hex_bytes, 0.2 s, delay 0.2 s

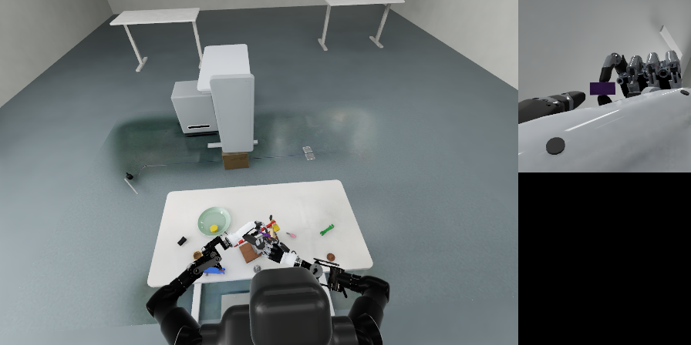R 21 947 420, -43 -77 46, -69 62 38, 40, tips -27 113 187, -32 175 207, -38 125 157, -59 130 148, -79 136 140. L 14 930 428, 96 10 -27, 28 -22 93, 11, tips 10 122 196, 12 168 202, 23 127 151, 45 133 146, 66 138 140. Camera 1238, -2 76 65, 100 2 0

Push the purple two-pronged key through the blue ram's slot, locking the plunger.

80080781F800800800880800800800800800800800800800800800800800800800800800800800800800FFF800800800800800800800800800800800800800800800
